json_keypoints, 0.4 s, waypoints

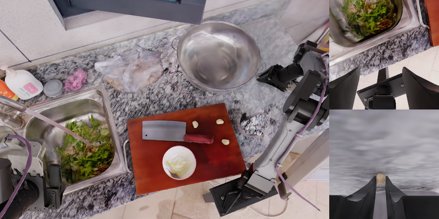R 379 -591 12, 24 18 -95, -60 80 1, 13. L 188 227 272, 53 -23 -82, -41 -91 -1, 64. Camera 46 -25 859, 37 -13 -92, -34 -94 0
{"right": {"points": [351.1, -613.3, 126.1, 389.3, -604.5, 11.4, 369.4, -577.9, 11.7]}, "left": {"points": [125.0, 254.8, 369.9, 171.1, 188.4, 271.7, 205.8, 265.2, 272.2]}}

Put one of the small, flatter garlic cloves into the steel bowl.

{"right": {"points": [342.1, -618.9, 151.7, 379.0, -606.4, 37.8, 367.0, -590.4, 37.4]}, "left": {"points": [125.1, 254.9, 369.9, 171.0, 188.5, 271.6, 205.7, 265.3, 272.1]}}
